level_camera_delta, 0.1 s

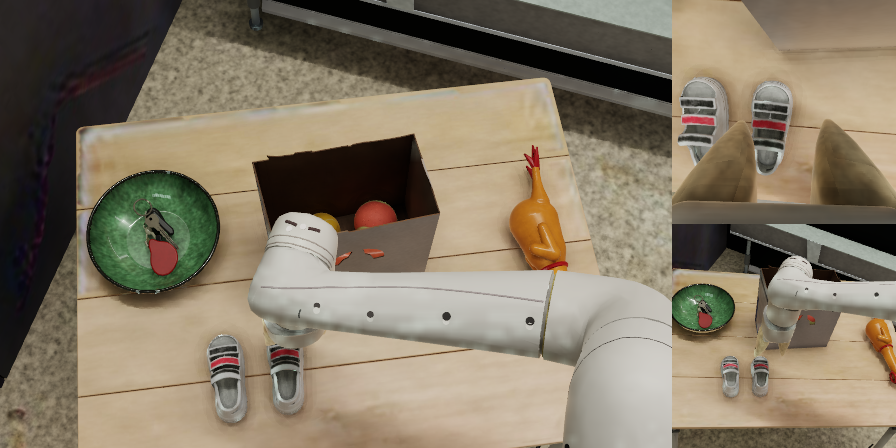R -57 1168 321, -4 100 0, 98 4 19, 67. Camera 1253, 0 92 39, 100 0 0

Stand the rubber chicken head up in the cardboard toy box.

R590503517502497505499
